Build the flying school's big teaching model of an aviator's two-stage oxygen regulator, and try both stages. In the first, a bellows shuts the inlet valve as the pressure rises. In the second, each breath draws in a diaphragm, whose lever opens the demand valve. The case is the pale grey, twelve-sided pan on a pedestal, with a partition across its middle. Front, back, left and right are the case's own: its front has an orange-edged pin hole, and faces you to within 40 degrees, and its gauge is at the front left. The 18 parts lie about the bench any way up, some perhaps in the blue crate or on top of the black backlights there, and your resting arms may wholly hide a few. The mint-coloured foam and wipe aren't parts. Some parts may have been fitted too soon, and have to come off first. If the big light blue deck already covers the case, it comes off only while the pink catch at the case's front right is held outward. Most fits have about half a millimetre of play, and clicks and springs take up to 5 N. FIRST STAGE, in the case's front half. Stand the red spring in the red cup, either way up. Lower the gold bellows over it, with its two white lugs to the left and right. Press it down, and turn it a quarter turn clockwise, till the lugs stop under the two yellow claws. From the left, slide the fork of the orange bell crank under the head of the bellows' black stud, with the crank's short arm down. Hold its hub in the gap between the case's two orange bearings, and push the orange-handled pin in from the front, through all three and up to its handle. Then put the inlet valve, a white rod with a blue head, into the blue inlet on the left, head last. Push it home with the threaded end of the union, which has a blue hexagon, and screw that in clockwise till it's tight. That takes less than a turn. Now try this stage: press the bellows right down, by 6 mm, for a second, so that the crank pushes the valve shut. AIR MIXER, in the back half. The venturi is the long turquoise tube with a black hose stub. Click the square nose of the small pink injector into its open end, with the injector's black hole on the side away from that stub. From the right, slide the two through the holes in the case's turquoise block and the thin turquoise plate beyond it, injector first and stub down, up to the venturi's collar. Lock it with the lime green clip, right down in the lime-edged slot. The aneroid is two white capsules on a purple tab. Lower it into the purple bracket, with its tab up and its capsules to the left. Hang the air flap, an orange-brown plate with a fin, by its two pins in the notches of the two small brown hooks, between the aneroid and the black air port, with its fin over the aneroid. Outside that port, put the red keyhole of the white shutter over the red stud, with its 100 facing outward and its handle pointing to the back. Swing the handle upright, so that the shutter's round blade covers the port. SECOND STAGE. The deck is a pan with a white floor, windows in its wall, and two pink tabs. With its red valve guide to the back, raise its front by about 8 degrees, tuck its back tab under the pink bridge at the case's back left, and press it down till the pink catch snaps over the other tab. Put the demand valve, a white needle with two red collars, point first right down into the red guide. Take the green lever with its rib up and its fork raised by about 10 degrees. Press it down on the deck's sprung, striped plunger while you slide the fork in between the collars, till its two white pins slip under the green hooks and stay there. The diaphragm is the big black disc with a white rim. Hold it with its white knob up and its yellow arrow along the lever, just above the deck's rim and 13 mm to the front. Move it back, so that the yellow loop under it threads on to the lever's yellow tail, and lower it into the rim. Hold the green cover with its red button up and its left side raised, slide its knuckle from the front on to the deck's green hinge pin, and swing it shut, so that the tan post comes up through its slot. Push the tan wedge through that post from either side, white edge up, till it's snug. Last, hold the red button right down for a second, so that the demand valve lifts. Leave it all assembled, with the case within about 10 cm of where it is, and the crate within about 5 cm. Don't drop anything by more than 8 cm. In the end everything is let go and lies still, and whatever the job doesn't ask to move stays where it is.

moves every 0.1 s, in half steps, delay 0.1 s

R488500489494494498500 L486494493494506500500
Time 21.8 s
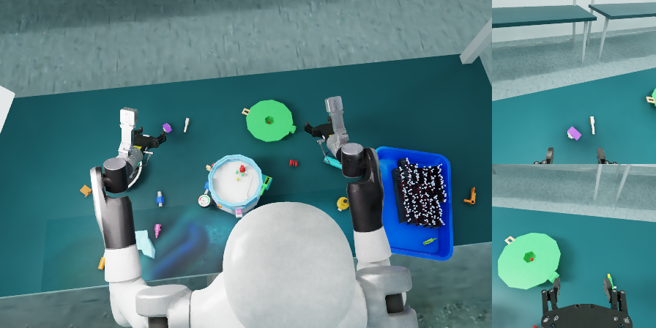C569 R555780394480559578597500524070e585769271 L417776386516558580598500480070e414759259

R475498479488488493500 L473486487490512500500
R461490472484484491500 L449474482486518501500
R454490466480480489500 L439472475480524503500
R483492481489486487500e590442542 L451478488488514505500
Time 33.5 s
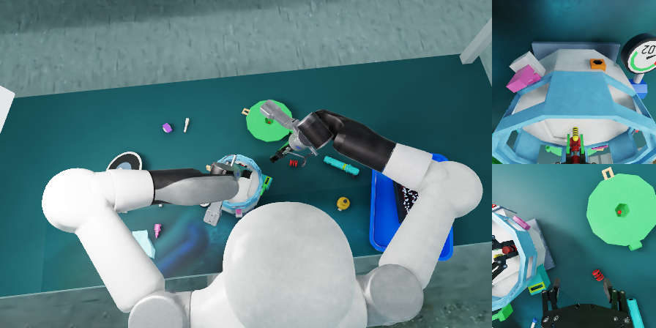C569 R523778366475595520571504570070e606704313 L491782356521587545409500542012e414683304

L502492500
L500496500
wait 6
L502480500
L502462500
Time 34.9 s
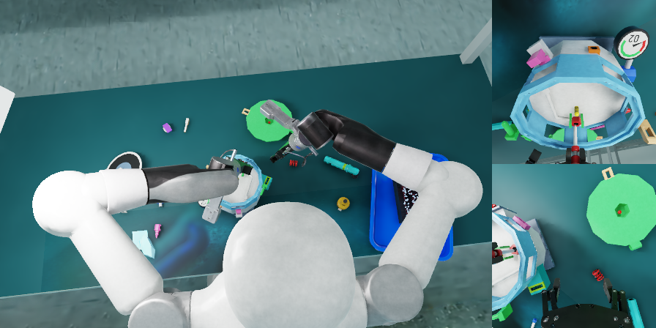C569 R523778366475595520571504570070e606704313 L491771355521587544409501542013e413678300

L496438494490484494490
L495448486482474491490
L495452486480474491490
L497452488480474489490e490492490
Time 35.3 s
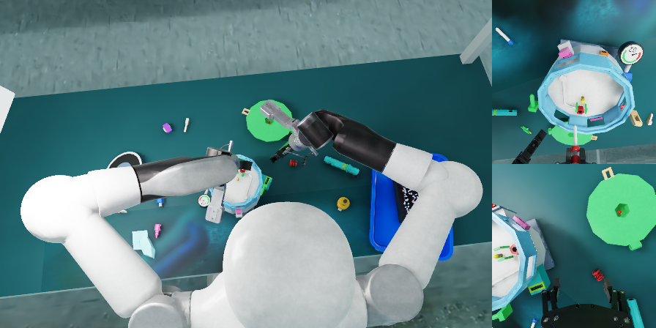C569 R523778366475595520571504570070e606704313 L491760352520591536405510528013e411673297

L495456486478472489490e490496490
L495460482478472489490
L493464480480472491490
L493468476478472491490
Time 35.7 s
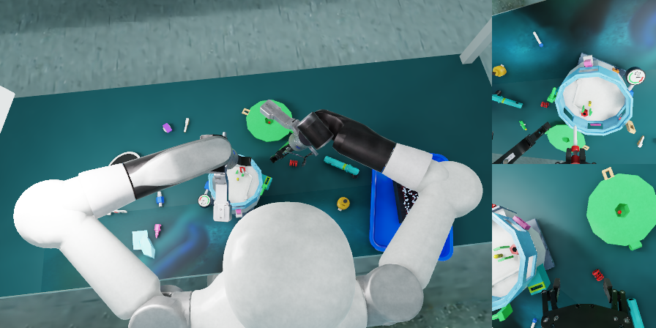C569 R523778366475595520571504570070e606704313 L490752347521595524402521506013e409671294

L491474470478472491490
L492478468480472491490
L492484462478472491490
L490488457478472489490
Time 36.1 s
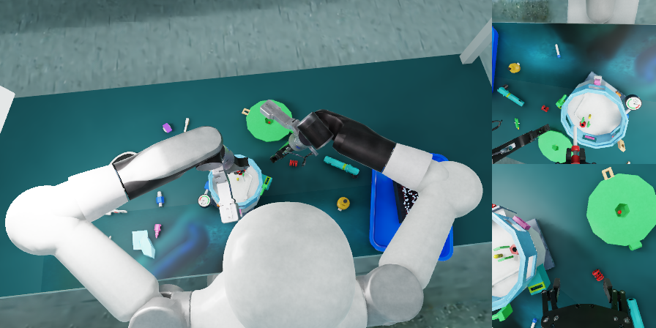C569 R523778366475595520571504570070e606704313 L489747339525596513405527482013e406670291

L490492453478472489490
L490496449476472491490e481490471
L490500449476474491490e481490471
L486504451478472491490
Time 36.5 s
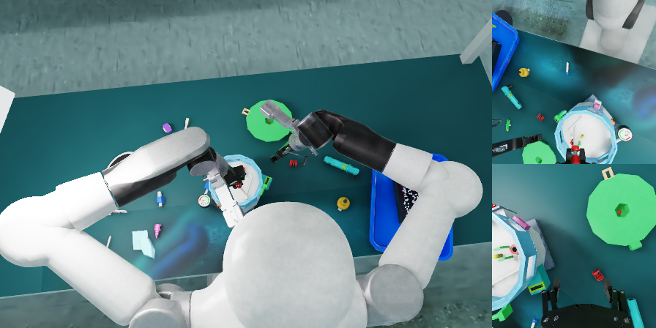C569 R523778366475595520571504570070e606704313 L488746328531595502414529458013e402670286

L488514451476472491490
L490522451476472491490
L490534453476472489490
L490540453476472489490
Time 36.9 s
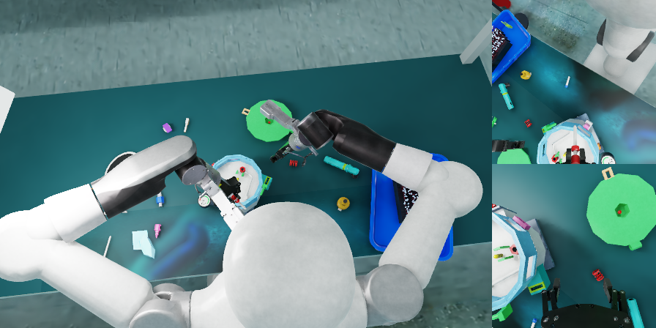C569 R523778366475595520571504570070e606704313 L487748318539592493427526437013e397673281

L492554458474472491490
L494562462474474491490
L493542474484484493490
L495544480486486495490
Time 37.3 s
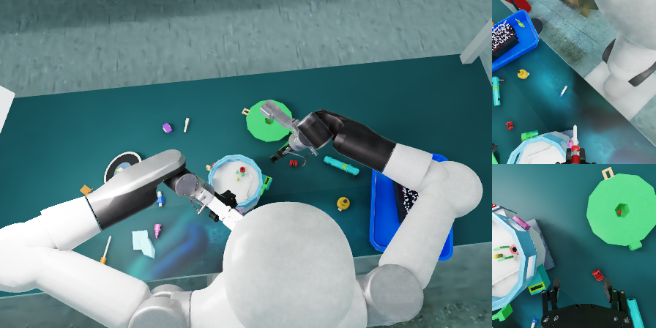C569 R523778366475595520571504570070e606704313 L486758311547587487441520421013e392680277

L497562480482480493490
L495564476480482495490
L495564478482484495490
L495570484484482493490
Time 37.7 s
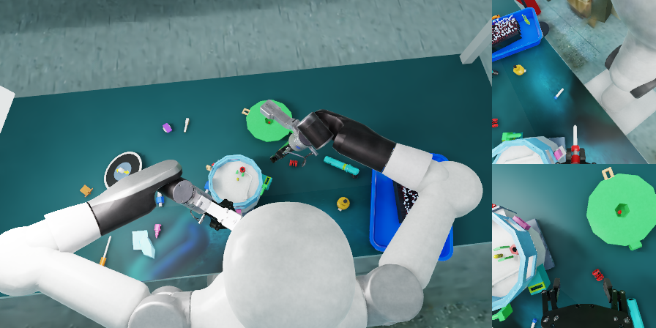C569 R523778366475595520571504570070e606704313 L486769307553583484452514413013e390685276

L493576482482482495490e490552498
L495550486488488497490e492542498
L499550488488488495490
L496564490486486495490
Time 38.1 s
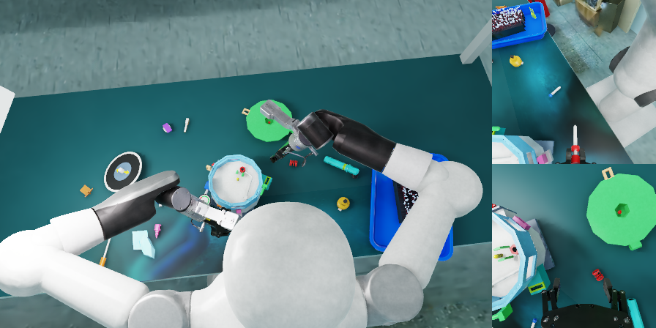C569 R523778366475595520571504570070e606704313 L485781305558580483462508408013e389693276

L495576482482484495490
L497552486488490497490e498536498
L495548486490492498490e498538498
L498550490492490496490
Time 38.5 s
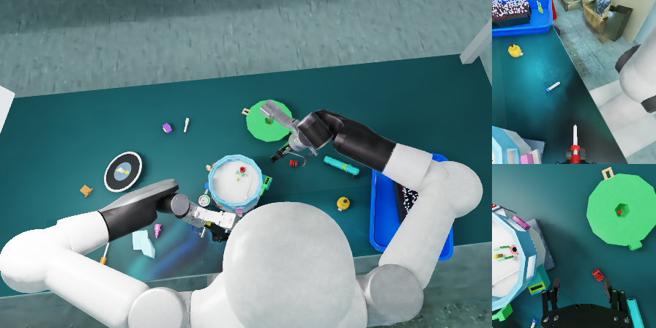C569 R523778366475595520571504570070e606704313 L485792303562576482471501404013e389699278

L496550490492490498490
L496542490492494500490
L496530492494496500490
L498524494
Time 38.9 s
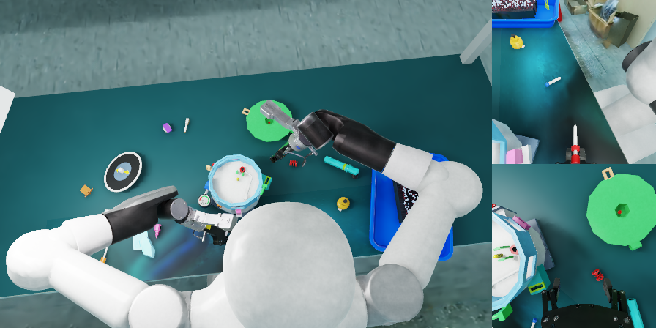C569 R523778366475595520571504570070e606704313 L485800302565574482476498403013e389704279

L498522496
L498522496e502518500
L496520496e502518498
L498518496
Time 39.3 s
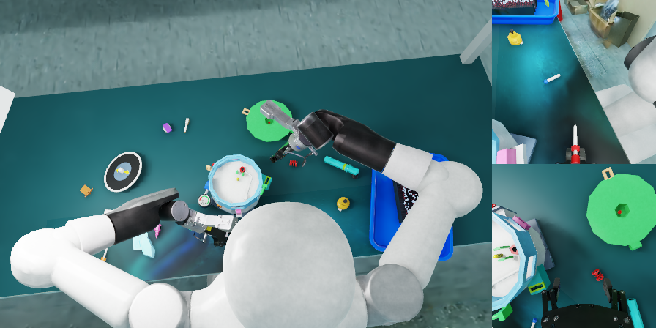C569 R523778366475595520571504570070e606704313 L485804301565574482477497403013e390706279

L498518498
L498518498
L498512498
L498506498
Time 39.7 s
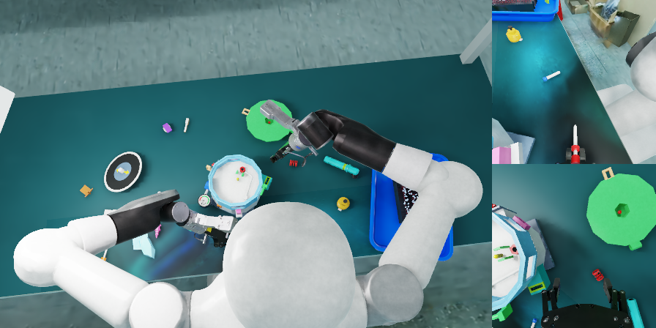C569 R523778366475595520571504570070e606704313 L485807301566573482477497403013e390708280

L498504498
L498504498
L498504498
L498504498
L498504498
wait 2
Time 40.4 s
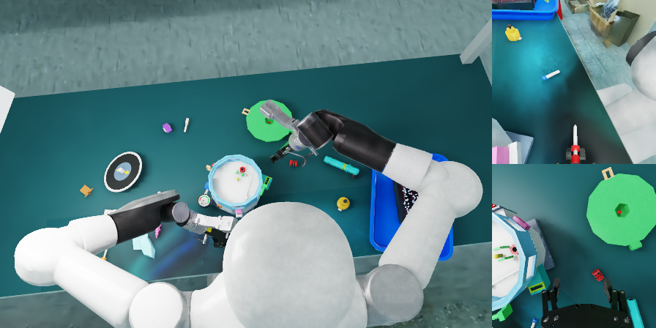C569 R523778366475595520571504570070e606704313 L484807301565574482477496403013e391708280

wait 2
L500506500
L500512500
L500512498
L498512498498498500490
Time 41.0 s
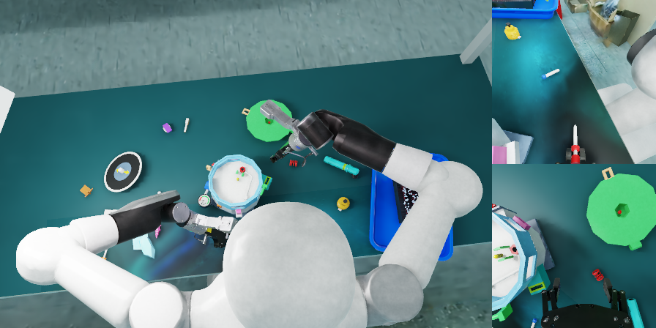C569 R523778366475595520571504570070e606704313 L484809301565574482477496403013e391709281

L498514500
L500510500
L502508500
L500510500
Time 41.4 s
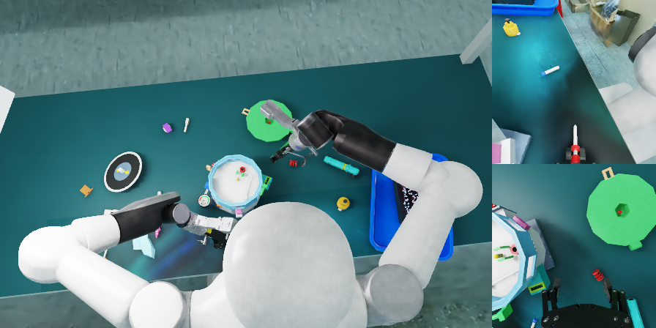C569 R523778366475595520571504570070e606704313 L484811301565573482478496403013e392710281

L500512500
L500512500
L500500500
L500500500
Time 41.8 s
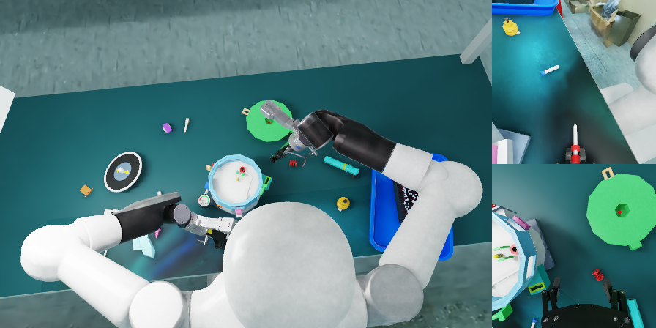C569 R523778366475595520571504570070e606704313 L485813301566573482478496403013e392711282

hold
hold
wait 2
L500500500500500498514
L500500500500500498514
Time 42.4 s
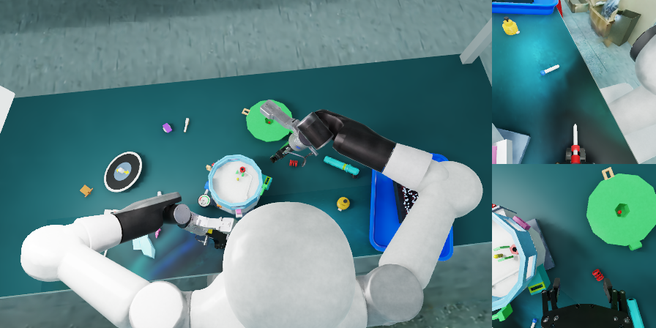C569 R523778366475595520571504570070e606704313 L485813301566573482478496403013e392711282

L500500500500500500512
hold
hold
hold
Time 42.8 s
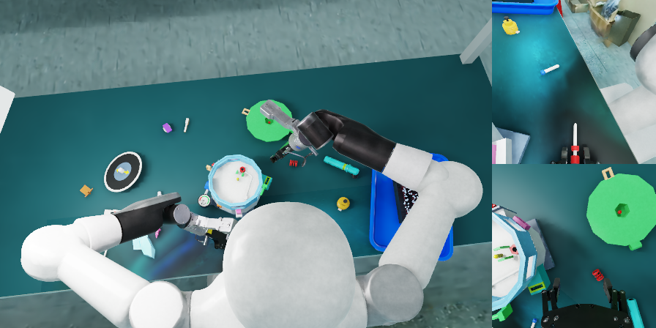C569 R523778366475595520571504570070e606704313 L485813301566573482478496403026e392711282

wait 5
R498492496500492500460
R494484492500484498460
R490472490502474496469
R487466487504466496488e494458504
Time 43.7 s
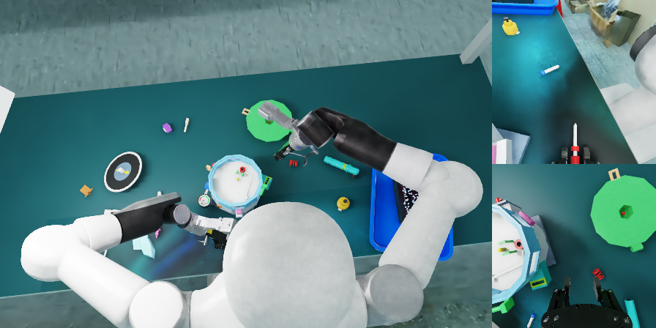C569 R523776365474595518567504574038e606704313 L485813301566573482478496403026e392711282

R485462485504464496500e492444504
R490460490506464494500
R489464485504462494500
R487468481504462494500e482430499
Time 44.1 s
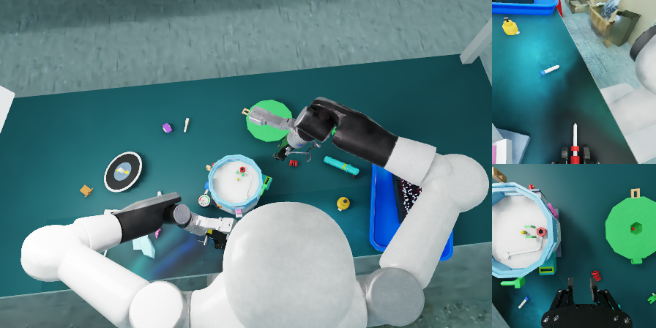C569 R520769362472595513542500591027e604694313 L485813301566573482478496403026e392711282

R485468481504464494500e476424497 L486484505
R487470483506462494500 L472468509
R483476479504464494500 L467450512
R483482477504468494500 L472438509
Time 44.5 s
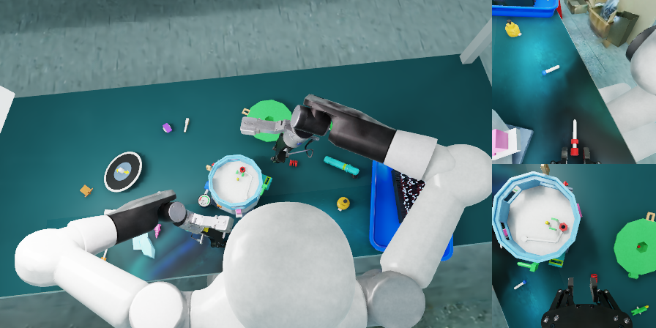C569 R516763357472596507516497599027e600683313 L481808301566573481477496403026e390708279

R487488483504478496500 L482452509
R491492484502482496500 L477454511502494502500e480488455
R487494481502478496500e482472497 L468444508500492502500e477486441
R485494479502476498500e480474499 L461438510500492500500
